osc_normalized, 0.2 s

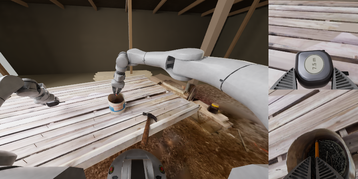R 466 188 296, 27 29 -92, 6 -96 -29, 6. L 423 759 236, 52 47 -72, 60 -79 -8, 75. Base. Camera -116 24 663, 88 0 -48, -1 -100 0

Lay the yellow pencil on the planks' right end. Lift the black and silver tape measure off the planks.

[-0.016, 0.002, 0.202, -0.084, -0.131, 0.295, 1.00, 0.142, -0.280, -0.011, 0.065, 0.039, -0.148, 0.43, 0.000, 0.000, 0.000]
